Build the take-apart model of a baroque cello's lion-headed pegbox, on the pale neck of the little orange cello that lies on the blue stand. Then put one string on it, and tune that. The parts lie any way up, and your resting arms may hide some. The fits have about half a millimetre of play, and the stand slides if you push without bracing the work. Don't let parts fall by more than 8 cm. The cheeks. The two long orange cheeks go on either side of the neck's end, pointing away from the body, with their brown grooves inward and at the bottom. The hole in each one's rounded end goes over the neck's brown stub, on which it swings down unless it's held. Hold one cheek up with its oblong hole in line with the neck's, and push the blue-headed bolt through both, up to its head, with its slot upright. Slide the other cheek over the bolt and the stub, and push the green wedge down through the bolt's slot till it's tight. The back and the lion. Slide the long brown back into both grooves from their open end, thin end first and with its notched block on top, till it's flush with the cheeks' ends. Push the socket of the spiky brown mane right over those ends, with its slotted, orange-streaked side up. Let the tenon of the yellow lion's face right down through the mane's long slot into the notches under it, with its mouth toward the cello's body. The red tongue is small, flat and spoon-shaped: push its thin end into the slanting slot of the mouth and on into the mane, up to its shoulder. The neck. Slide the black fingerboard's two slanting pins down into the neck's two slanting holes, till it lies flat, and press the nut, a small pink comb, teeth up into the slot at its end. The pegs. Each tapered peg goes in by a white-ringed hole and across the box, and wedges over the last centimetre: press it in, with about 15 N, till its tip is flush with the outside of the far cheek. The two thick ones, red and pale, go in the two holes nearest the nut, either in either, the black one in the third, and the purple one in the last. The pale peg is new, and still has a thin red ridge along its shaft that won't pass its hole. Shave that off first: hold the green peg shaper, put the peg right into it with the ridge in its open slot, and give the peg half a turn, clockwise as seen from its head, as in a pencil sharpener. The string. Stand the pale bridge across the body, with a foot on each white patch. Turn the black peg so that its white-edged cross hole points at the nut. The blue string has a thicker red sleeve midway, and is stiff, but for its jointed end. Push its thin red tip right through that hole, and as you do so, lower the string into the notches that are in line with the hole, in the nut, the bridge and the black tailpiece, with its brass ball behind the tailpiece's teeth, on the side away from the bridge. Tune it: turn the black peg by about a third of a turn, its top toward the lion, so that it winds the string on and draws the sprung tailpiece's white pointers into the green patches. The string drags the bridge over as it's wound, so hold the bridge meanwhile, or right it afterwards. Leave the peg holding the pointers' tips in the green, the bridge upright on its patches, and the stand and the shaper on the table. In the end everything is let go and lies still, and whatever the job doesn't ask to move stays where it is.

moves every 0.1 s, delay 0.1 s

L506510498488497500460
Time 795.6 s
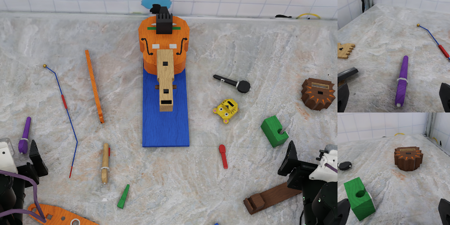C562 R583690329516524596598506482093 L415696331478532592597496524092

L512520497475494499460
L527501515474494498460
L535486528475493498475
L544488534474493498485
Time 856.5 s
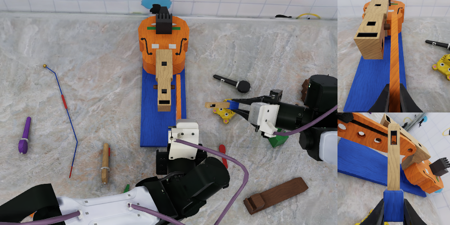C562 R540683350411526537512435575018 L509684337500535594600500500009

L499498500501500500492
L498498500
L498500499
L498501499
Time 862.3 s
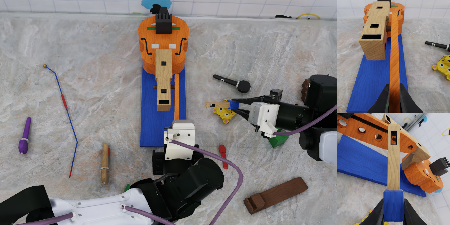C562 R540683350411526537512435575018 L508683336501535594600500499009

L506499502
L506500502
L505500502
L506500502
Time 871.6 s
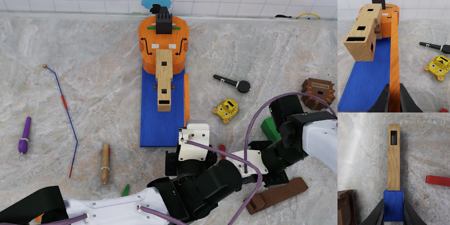C562 R547707314457589488474500597018 L513682335499534594600501500009

R500500498
R500500498
hold
hold
R501502500
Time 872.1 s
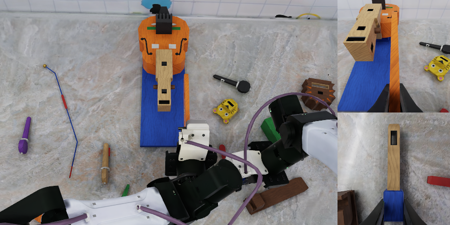C562 R547707313457589488474501597018 L513682335499534594600501500009

R502505501
R502507501
R501508501
R501508503
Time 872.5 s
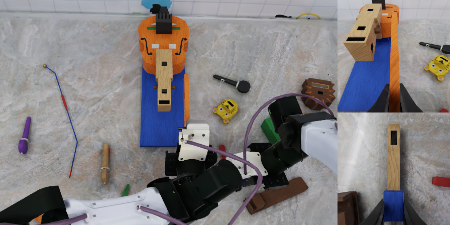C562 R547708312457589485474504597018 L513682335499534594600501500009

R501508506
R500500500500500500490
hold
R500499500
hold
R500499500500500500514
R500500500500500500512
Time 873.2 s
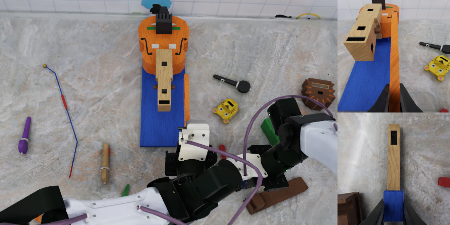C562 R547708312457589484474505597024 L513682335499534594600501500009

R500499501500500500510
R500500501
R500499501
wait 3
R508487498498500500500 L505485498508508503492
R515474494495500499500 L509470496516516507492
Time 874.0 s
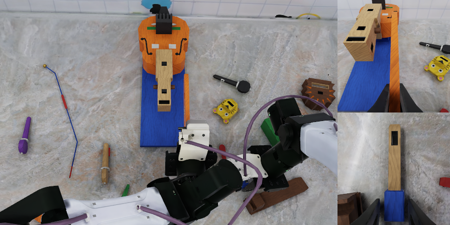C562 R547708311458589483474506596029 L514681336500533594600501499009

R515460497496503499540 L503465487524524514492
R513451502499505498540 L498456479528529517492
R505445499501507498529 L495447476530532517492
R499442496501509498508 L496441476532534516492
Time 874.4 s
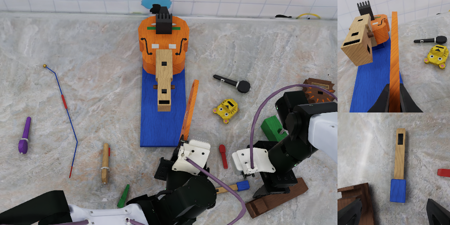C562 R550696311458589481479511597074 L511681329522518596592530474009

R496442493500511498500 L497444474532535516492
R495442492500512498500 L498451472531536518492
R493443490499512498500 L496457472530536519492
R493443489500512499500 L496460469530537519492
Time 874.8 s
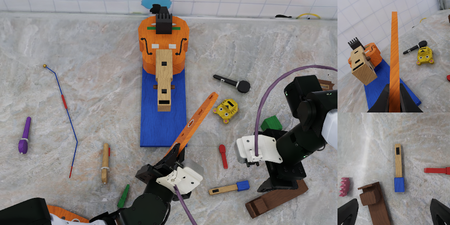C562 R548682310458590485488511599076 L509677323546508588573553457009

R492444489500513499500 L496465466529539519492
R491444488500514500500 L496470463528540520492
R488445489500515501500 L495474461527541520492
R485445489500517502500 L494479458526542521492
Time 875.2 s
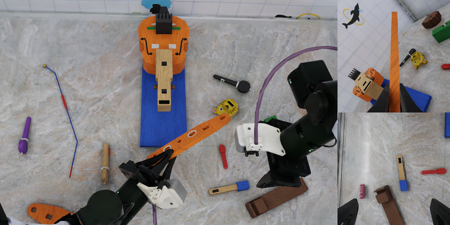C562 R545666308458590489500512599076 L505670317571503570544576452009

R480448490500518503500 L492486456524542523492
R475449490501519505500 L490494454523541524492
R467455492502520507500 L488496454521539523492
R461459494502521509500 L487498456520537522492
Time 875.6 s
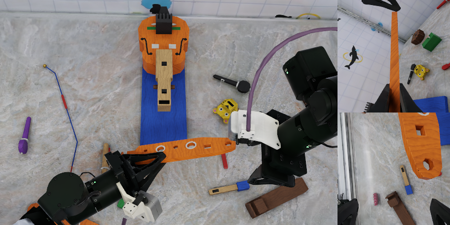C562 R537654305456589494514513598076 L500663311589505546514592463009

R454468497503519511500 L489494464518531519492
R449474503505518513500 L491486471517527514492
R447482507506515513500 L493485478514520509492
R448489508506513513500 L493487483510515506492
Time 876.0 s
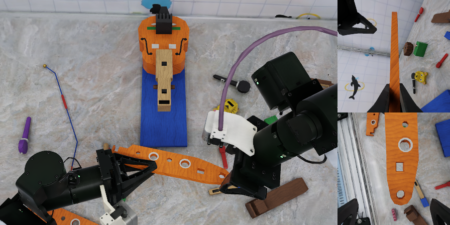C562 R521650299451587496527520594076 L496659306596514526491598480009

R459496506505509510500 L495491486506510503492
R469499506506506508500 L496490490505506500492
R481494510507504507500 L497490491504505498492
R487491512508503507500 L497489492503504498492
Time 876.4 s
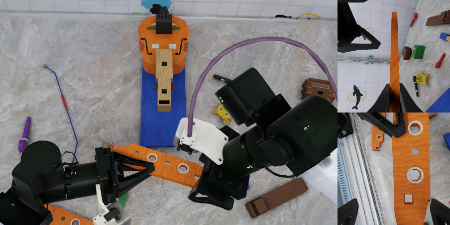C562 R513652297449586495530523593076 L496659305596516523488598482009

R491488514509502507500 L497489492503504498492
R492488513509502507500 L497489492503504498492
R492489512509501506500 L497489492504504498492
R493489512509501506500 L497488492504504498492
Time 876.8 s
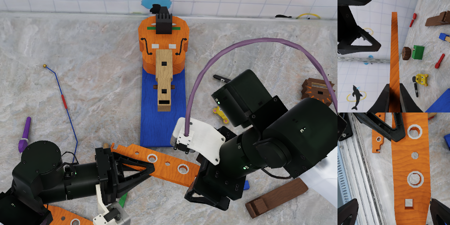C562 R513652298448586497532522592076 L496658304596515522488598483009

R494489511509500506500 L497490493503503498492
R495490508507500505500 L499494496502502498492
R496492506505500504500 L500499498
R497496504503500502500
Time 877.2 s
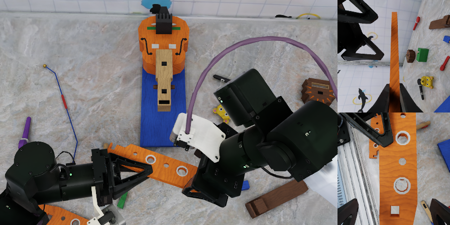C562 R512650300445583502531518593076 L495656303597513520490598485009

R498499503
hold
hold
hold
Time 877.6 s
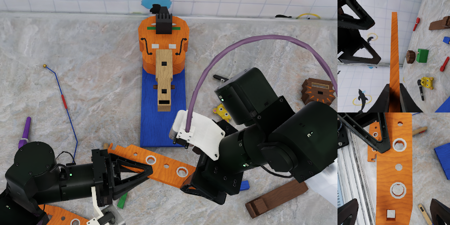C562 R511649300444583503531517594076 L495656302597513519490598485009

hold
hold
L500502501
L499503501
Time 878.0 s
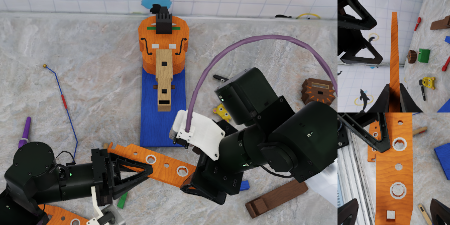C562 R511649300444583503531517594076 L495655303597512520490599487009

L499504500
L499504500
L500504500
L500504500
L500503500
L500502500
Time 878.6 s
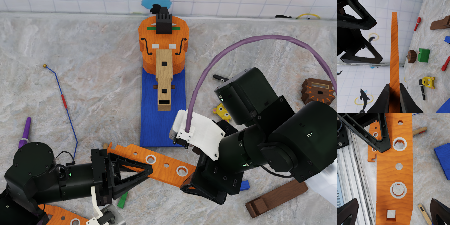C562 R511649300444583503531517594076 L495656303597512520490599486009

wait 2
R492508503501500500500
R484514507502501500500
R481520506
R481522506501501500500
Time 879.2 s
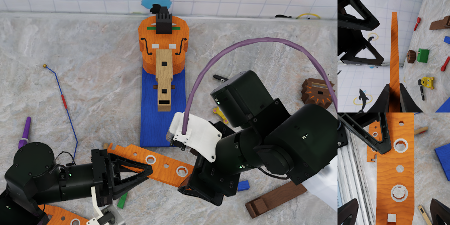C562 R509652300445583504530516594076 L495656303597512520490598486009

R485520505500501500500
R488517504499500499500
R491512504
R494508504
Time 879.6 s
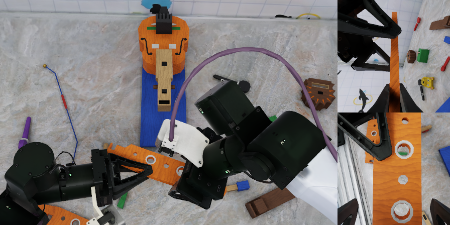C562 R506657300446584503530517594076 L495656303597512520490598486009

R495506503
R496505502
R496505502
R496505502
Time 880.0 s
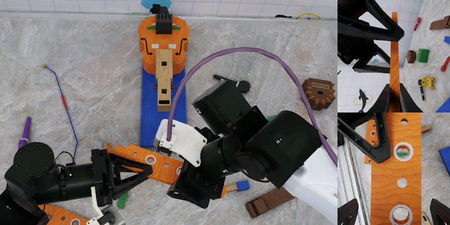C562 R505657301446584503530516594076 L495656303597512520490598486009

R497505502
R498503502
hold
hold
